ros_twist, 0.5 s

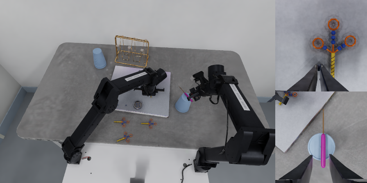R 310 -263 167, 38 26 -89, 55 -84 -1, 23. L 384 -43 28, 23 2 -97, 1 -100 -2, 3. Camera -166 2 853, 57 2 -82, 6 -100 2

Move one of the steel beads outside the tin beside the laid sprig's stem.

right_twist: {linear: {x: 0.000, y: 0.000, z: 0.000}, angular: {x: 0.00, y: 0.00, z: 0.00}}
right_gripper: {position: 0.024}
left_twist: {linear: {x: -0.001, y: 0.000, z: 0.001}, angular: {x: 0.00, y: 0.00, z: 0.00}}
left_gripper: {position: 0.000}
